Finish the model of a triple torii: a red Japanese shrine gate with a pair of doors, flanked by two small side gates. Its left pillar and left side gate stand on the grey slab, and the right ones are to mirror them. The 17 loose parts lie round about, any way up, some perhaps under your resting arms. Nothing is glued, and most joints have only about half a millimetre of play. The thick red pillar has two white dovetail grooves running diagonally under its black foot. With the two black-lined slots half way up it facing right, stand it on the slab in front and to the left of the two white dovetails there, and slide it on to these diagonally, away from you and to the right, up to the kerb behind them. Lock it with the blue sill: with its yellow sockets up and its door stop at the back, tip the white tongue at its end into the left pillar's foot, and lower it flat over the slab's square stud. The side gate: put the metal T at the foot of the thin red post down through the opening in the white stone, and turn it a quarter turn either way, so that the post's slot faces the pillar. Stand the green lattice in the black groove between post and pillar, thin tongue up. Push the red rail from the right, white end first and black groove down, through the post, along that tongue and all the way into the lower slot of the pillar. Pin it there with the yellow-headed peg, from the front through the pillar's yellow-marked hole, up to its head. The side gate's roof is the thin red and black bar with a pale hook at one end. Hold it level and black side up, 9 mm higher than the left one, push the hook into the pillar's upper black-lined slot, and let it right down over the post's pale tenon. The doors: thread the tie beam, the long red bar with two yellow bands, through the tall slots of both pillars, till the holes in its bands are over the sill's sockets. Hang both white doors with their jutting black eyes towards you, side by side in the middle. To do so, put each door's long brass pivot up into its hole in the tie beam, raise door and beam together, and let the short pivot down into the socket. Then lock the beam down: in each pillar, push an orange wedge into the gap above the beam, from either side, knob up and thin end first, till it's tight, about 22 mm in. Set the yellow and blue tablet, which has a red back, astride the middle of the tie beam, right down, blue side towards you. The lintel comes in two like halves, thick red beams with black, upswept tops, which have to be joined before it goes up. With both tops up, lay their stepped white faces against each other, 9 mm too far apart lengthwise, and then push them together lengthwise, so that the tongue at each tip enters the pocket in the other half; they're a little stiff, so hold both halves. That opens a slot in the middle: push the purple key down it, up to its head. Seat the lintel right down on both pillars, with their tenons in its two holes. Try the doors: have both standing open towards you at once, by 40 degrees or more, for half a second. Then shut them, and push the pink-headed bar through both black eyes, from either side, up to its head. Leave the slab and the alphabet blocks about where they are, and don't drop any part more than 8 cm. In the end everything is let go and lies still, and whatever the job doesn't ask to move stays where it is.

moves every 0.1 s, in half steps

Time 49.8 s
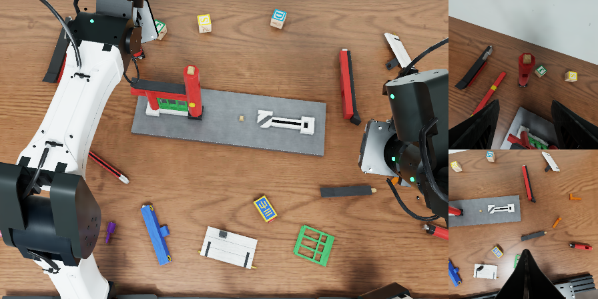C571 R558643302508585553599501484000 L454670372481575564595497532062

L480516539504496509500
L478510535506496508500
L478506531504496509500
L478508529503496507500
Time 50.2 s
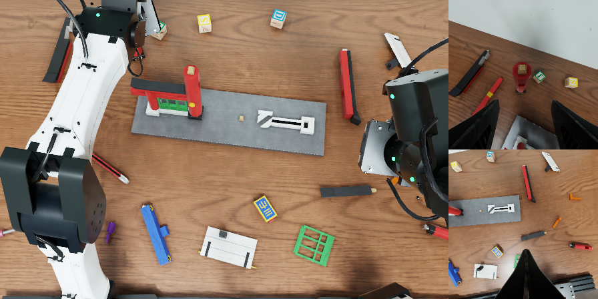C571 R558643302508585553599501484000 L454672377480573565595497532062

L478508525503496507500
L477510523501496508500
L479508522501496508500
L480508524503496507500
